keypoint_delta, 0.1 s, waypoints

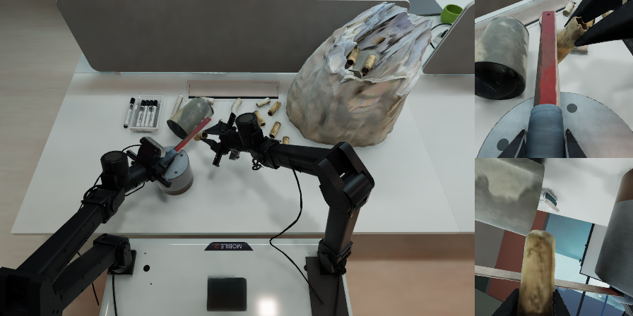R -93 743 516, -83 38 40, -31 27 -91, 22. L -202 746 437, 55 42 72, 79 4 -62, 26. Camera 879, 1 86 51, 100 -1 0

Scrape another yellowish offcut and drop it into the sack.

R506482497490504477504492517 L501507495483504509524507478
